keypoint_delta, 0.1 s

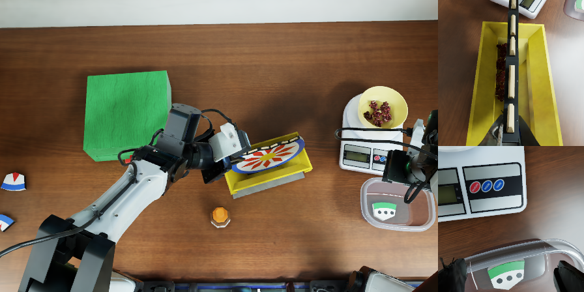R 404 795 232, 18 96 20, 95 -12 -30, 60. L 35 778 266, 77 61 18, 27 -7 -96, 9. Camera 906, -1 94 35, 100 1 0

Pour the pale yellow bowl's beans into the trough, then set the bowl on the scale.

R495488529563462574528475526 L500504503498502509502502490
